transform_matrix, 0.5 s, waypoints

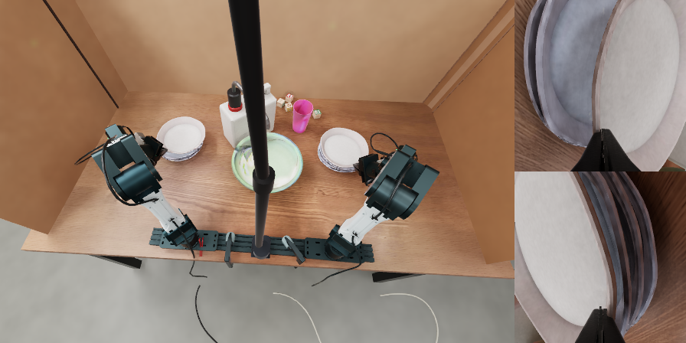R 332 -361 69, 61 32 -72, -66 -30 -69, 3. L 331 412 86, 62 -29 -73, 60 -43 68, 2. Camera -187 6 878, 49 3 -87, 7 -100 1
right matrix: 0.437 -0.658 0.613 0.332 -0.899 -0.297 0.322 -0.361 -0.030 -0.691 -0.722 0.069; gripper: 0.003
left matrix: 0.507 0.595 0.623 0.331 0.857 -0.427 -0.290 0.412 0.094 0.681 -0.726 0.086; gripper: 0.002

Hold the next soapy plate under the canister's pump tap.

right gripper: 0.000
left matrix: 0.488 0.607 0.627 0.337 0.869 -0.406 -0.284 0.418 0.082 0.684 -0.725 0.059; gripper: 0.000
